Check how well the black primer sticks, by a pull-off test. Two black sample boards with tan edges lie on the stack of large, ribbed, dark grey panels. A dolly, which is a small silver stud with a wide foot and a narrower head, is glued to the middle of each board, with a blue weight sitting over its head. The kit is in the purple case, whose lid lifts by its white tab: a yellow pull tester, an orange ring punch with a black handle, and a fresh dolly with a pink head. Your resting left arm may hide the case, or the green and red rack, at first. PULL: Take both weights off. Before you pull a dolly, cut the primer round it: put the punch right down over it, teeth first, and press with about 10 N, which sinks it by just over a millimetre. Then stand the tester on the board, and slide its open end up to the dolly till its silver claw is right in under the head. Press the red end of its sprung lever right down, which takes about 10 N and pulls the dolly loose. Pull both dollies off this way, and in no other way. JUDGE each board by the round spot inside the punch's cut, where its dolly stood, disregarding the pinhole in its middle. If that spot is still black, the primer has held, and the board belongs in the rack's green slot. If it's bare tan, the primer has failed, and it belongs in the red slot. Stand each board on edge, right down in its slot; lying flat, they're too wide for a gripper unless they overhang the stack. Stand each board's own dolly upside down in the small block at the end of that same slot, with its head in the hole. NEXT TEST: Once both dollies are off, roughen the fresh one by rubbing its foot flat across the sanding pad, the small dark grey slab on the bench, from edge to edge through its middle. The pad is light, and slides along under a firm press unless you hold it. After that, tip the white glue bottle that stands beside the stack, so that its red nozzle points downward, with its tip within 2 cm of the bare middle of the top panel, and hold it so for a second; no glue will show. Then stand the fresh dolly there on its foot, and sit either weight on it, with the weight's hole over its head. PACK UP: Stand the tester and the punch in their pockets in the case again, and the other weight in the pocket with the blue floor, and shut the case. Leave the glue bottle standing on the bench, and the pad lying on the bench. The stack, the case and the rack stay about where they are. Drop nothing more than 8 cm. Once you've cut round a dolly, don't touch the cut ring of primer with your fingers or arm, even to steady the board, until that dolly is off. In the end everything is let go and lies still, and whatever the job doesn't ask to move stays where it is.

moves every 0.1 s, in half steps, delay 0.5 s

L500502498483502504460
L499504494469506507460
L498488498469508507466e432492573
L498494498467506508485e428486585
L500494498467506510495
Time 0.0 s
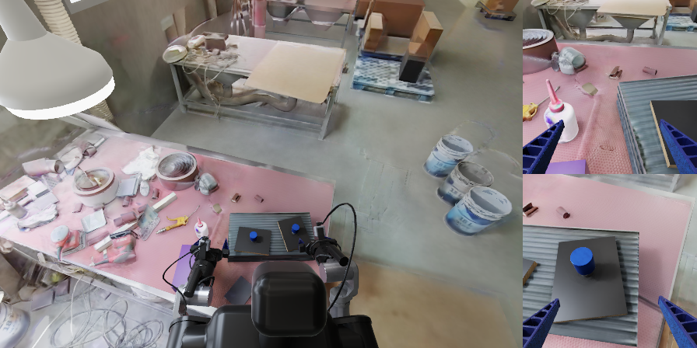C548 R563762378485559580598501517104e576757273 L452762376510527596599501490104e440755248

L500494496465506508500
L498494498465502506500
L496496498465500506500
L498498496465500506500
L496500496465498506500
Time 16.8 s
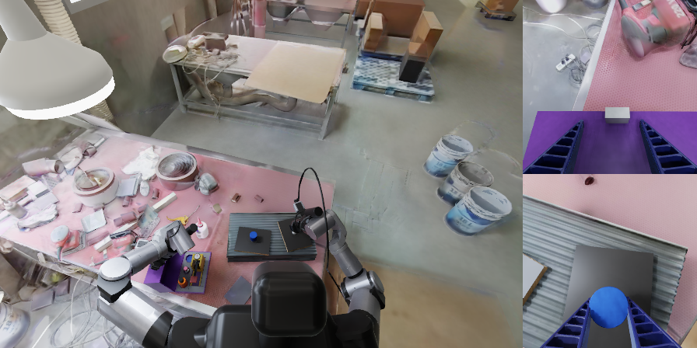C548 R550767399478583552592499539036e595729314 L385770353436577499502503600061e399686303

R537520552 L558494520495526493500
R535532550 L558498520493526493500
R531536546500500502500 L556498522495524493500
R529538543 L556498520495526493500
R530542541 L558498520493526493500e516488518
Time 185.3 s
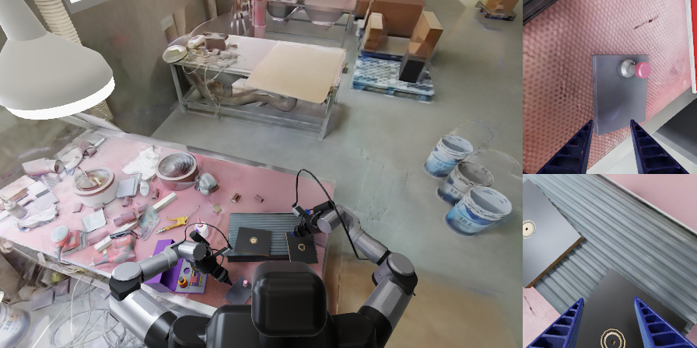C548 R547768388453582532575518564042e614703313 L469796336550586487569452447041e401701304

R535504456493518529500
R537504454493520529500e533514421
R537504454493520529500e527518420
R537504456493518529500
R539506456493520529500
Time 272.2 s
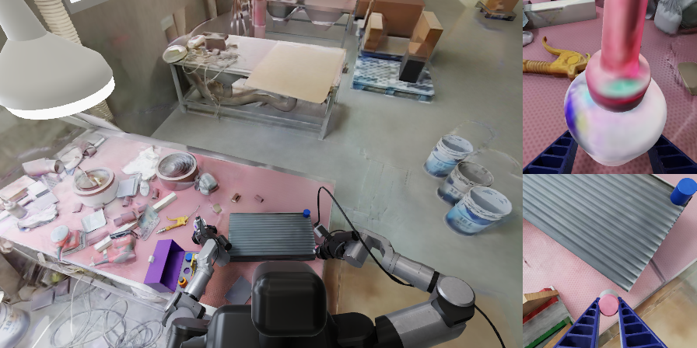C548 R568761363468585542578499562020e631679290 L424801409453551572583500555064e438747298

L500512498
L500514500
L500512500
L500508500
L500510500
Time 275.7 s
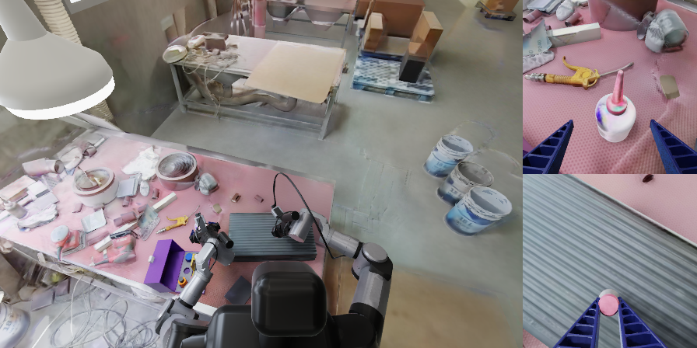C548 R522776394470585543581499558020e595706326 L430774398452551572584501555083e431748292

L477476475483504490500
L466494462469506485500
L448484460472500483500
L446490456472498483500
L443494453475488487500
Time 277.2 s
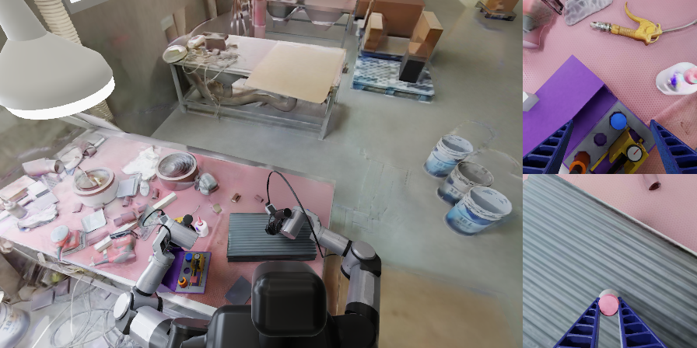C548 R519777398470585544582499557020e588708328 L406762369461586533570504572083e404723294

L471510475505468511500
L473510473503468510500e493462513
L484506484501482506500e493464511
L485504490501484506500
L484506484503478508500
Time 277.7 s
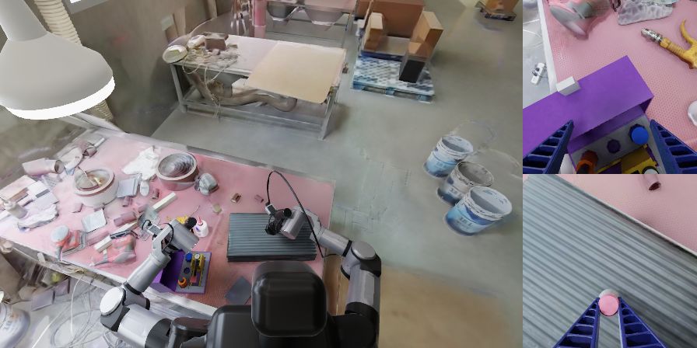C548 R519777398470585544582499557020e588708328 L397765362448583520542505591083e399713294

L484506484503480506500
L489502489500490504500
L491502491500490504500e499478508
L489504491502488504500e499476510
L487502491502488504500
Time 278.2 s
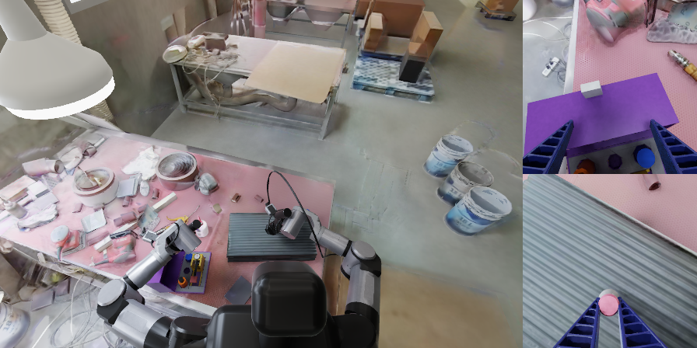C548 R519777398470585544582499557020e588708328 L393767358439578510520503598083e398707296

L489504489502486504500
L489504489502486504500
L493504491500492504500e501478508
L496502496e499478506
L494498499
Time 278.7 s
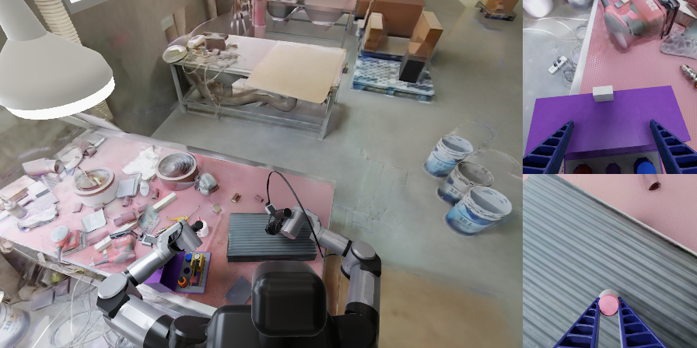C548 R519777398470585544582499557020e588708328 L390767356436576505509501600083e398704299

hold
hold
hold
hold
hold
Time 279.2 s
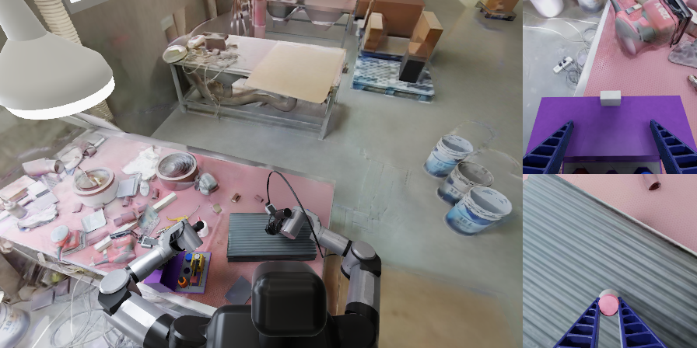C548 R519777398470585544582499557020e588708328 L389768354434575501503501600083e399702300

R500504498
R500510498
R500512496
R500512498
R500514498
R500514498
R500514498
R500512500
R500510500
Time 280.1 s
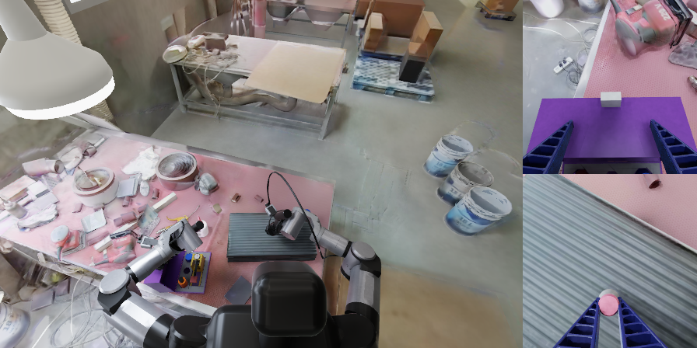C548 R519778397470585544582499557020e588709328 L389768354433575501503501600083e399702300

R500510498
R500512498
R500512498
R500500500
R500500500
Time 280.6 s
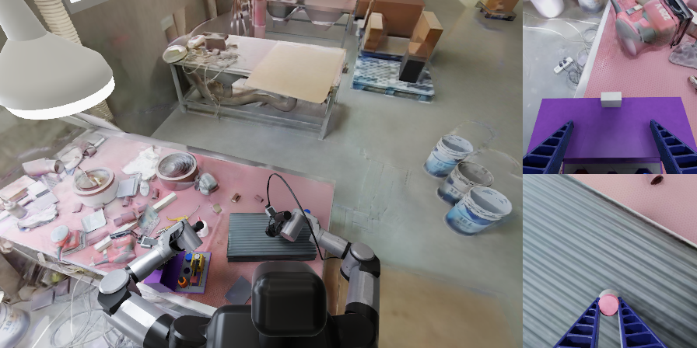C548 R519781397470585544582499557020e588711328 L389768354433575501503501600083e399702300

hold
hold
hold
hold
L496504500500500500472
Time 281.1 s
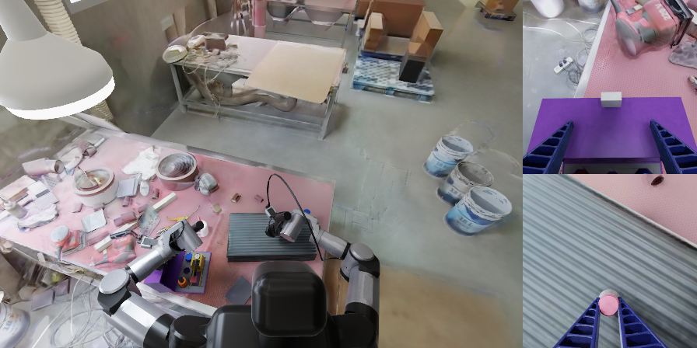C548 R519782398470585544582499557020e588711328 L389768354433575501503501600084e399702300

L492508499500500498472
L492508499500498500484
L492508499e500478504
L494510501e498474504
L490502503
L494504501
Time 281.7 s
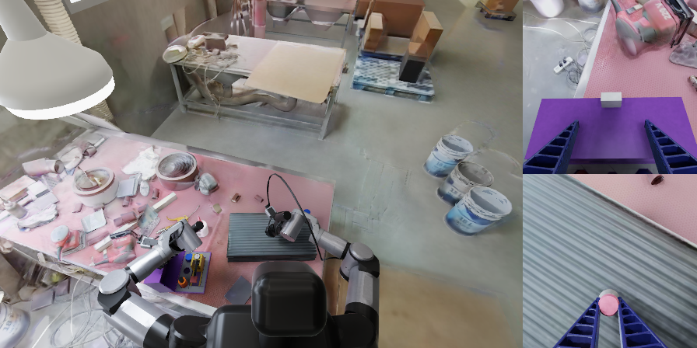C548 R519782398470585544582499557020e587711328 L388769354434575501503501600058e399701300

L492508501
L492508501
L492508501e500482502
L492508501e500480504
L492502503
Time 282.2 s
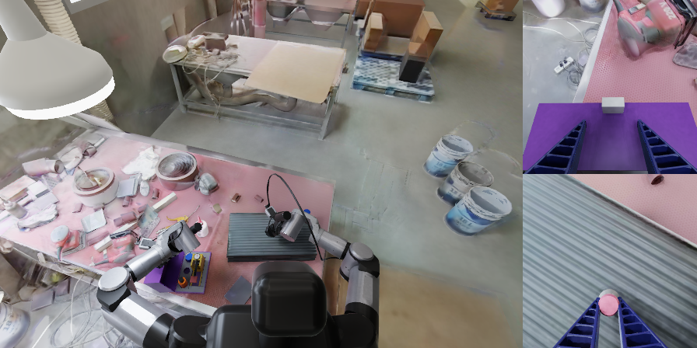C548 R519782398470585544582499557020e587711328 L386771354434575500502501600056e398698300

L494506503
L492508503
L494508501
L494508499
L492510501e500488502
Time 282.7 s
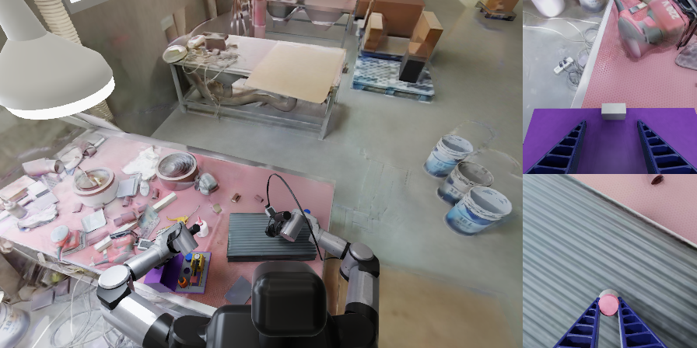C548 R519782398470585544582499557020e587711328 L384773354434575500502502600056e398697301

L494508501e500486502
L492502503
L492508503
L492506501
L498504500
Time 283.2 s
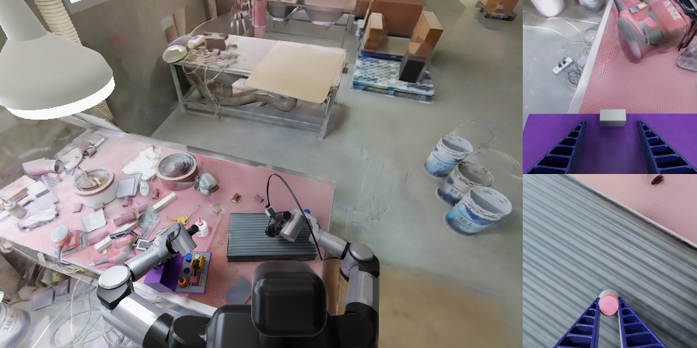C548 R519782398470585544582499557020e587711328 L382776354434575500502502600056e398697300

hold
hold
hold
R500500500502500500540 L502500502500500498494
R500500500502500500540 L500500502500500498494
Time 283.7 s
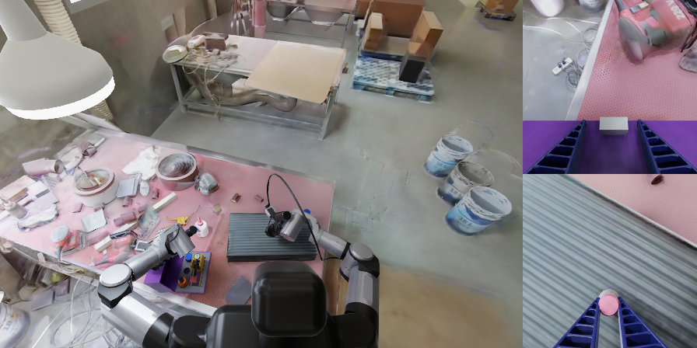C548 R519782398470585544582499557020e587711328 L380777354434575500502501600056e398696301

R502498502502500500530 L500500500500500500488
R501496506502500502510 L500500500500500500488
R501496506 L500500500500500500488
R502496504 L500500500500500500488
R499494506 L500500500500500500488
R499494506 L500500500500500500488
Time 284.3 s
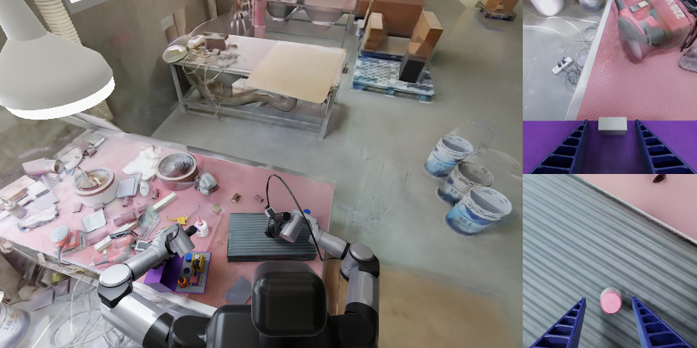C548 R519782397470585544582499558058e588711328 L380777354434575500502501600047e398696301

R499494506 L502500500500500500488
R499494506 L500500498500500500488
R499494506 L500500498500500500494
R499494506 L500500498500500500494
R500496504 L518488500500500496494
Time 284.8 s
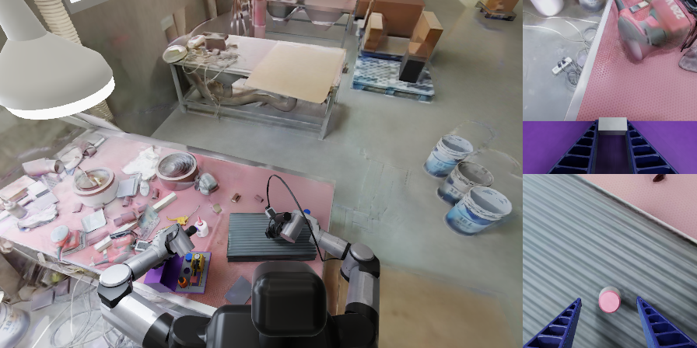C548 R519783397470585544582499558059e588711328 L380777354434575501502501600026e398696301

L536476500499500492504
L556468502499502490500
L568468503501502488500
L570472504502502486500
R502488498 L574482502500502486500
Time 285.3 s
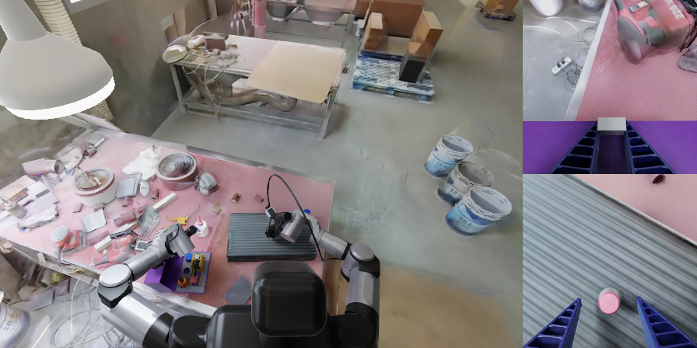C548 R519782397470585544582499558059e588711328 L381777354434576500502501600026e398695301

R505480494 L576488502500502486500
R505476492 L578490503500504486500e514484520
R500482496 L554494502501504490500e510480515
R505472494 L550502501501502492500
R509462489500502500500 L564508501501500488500
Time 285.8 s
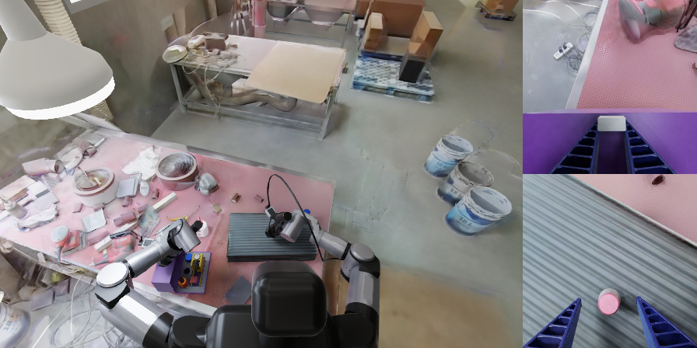C548 R519781397469584544582499558059e589711327 L396769353442582499501501600026e399692302

R511454491 L578512501500502486500
R505470492 L552508502499502492500
R523486509500504500500 L546514501501502492500e514492518
R542496519500510500500 L558524500501502488500e516494520
R555496526502512500500 L568530499499502488500
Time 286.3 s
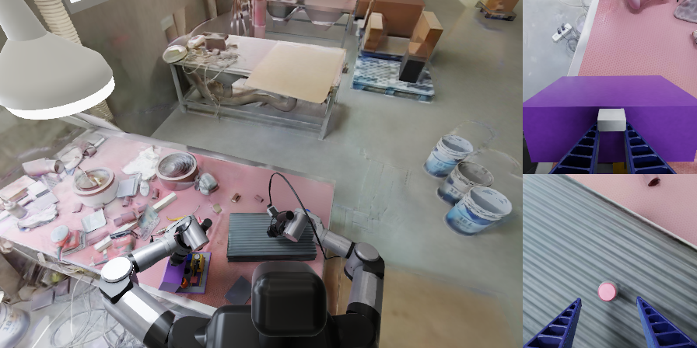C548 R521775395470584545582499557059e592708327 L412769353451587500501501600026e402691306

R538500516500508500500 L548522499499500492500
R542504521500508500500 L534522500499502492500
R553506528502512500500 L532526500501500492500
R563508529500514500500e517512488 L530528499501500492500
R559508529500512502500e513514489 L528528499499500494500e511502511
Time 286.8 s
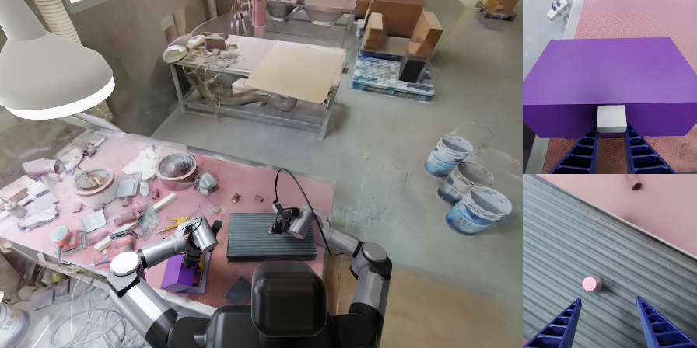C548 R529771398472584547585499552059e596705326 L427774353459591500502501600026e405692310

R563510531502514502500 L528530499499500494500e513502511
R559508531502514500500 L524526501499500494500
R557508530500512500500 L528540499499500492500
R559506531502512500500 L532556500501500490500
R557508526502512500500 L528556499501500490500
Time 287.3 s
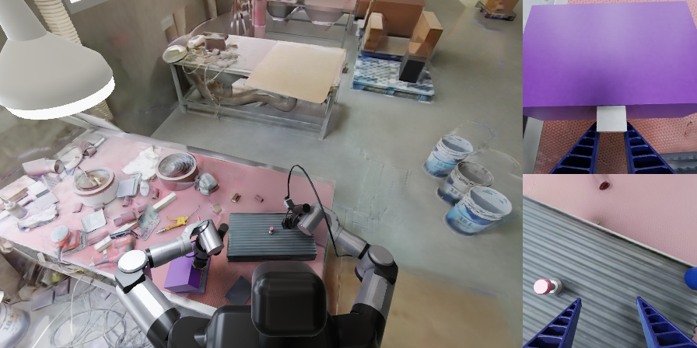C548 R543772405477583550590499544059e600706324 L436781353466594500503501600026e408696313

R534506516500508500500 L514536500499498494500
R529504515500508502500 L502514500
R529502515500506502500 L496502500
R527504513500506500500 L496500500
R521504510 L496500500
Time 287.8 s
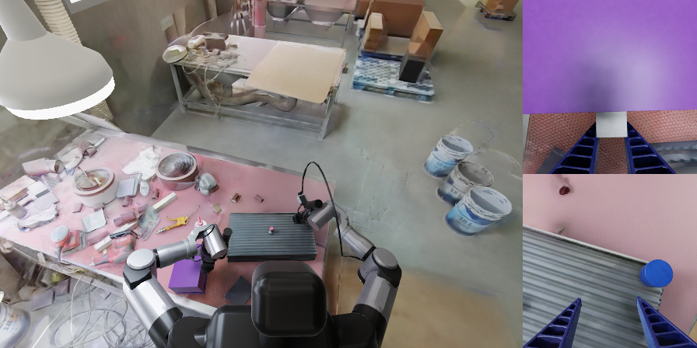C548 R558774413482582554594498534059e602707322 L444792352474597500504501600026e411700315

R517502510500504500500 L496500500
R511502507 L496500500
R507500507 L496500500
R507498507500502502500 L496500500
R507498507 L496500500
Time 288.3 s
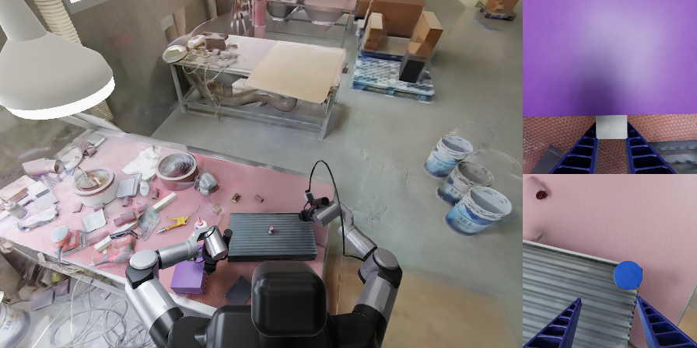C548 R565775416485582555596498529059e603707322 L445794352476597499503501600026e412702315

R505498507502502500500 L496500500
R503498506
hold
hold
hold
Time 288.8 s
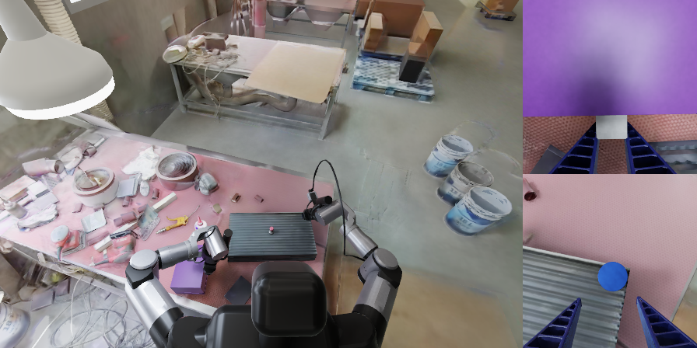C548 R569776417486583555596499526059e603707322 L445794352476597499503501600026e412702315

hold
hold
hold
hold
hold
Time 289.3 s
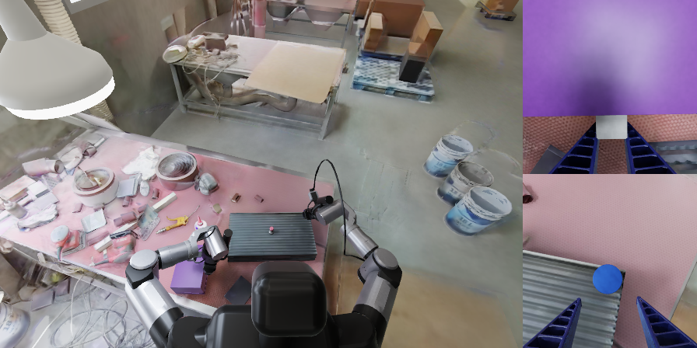C548 R569775418486582556597499526059e602707322 L445794352476597499503501600026e412702315

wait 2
R498504502
R497508506
R499512506
R501512506
R499512506
R499510506
R499510506
R499512506
R499512506
R499512506
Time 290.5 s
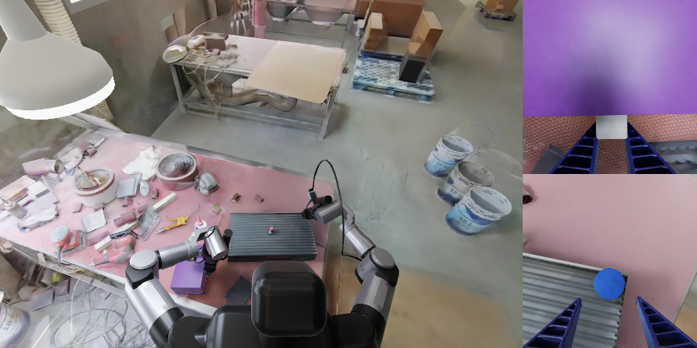C548 R568778420486582556597499526059e600708323 L445794352476597499503501600026e412702315

R499510506
R499510506
R501512506
R499512506
R499512506
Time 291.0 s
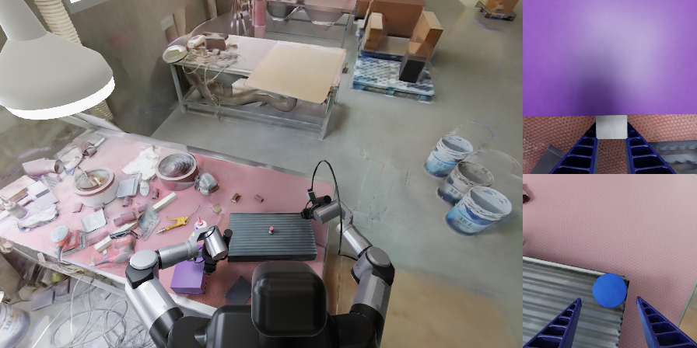C548 R568781422486582556597499526059e597709324 L445794352476597499503501600026e412702315

R499510508
R501510506
R499510506
R500506504
hold
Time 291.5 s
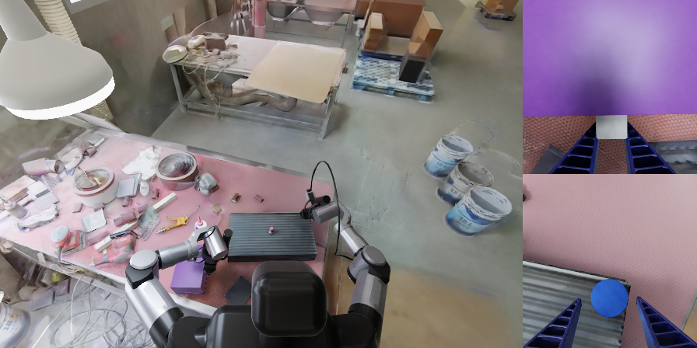C548 R567783424486582556597499526059e594710325 L445794352476597499503501600026e412702315

hold
hold
hold
hold
hold
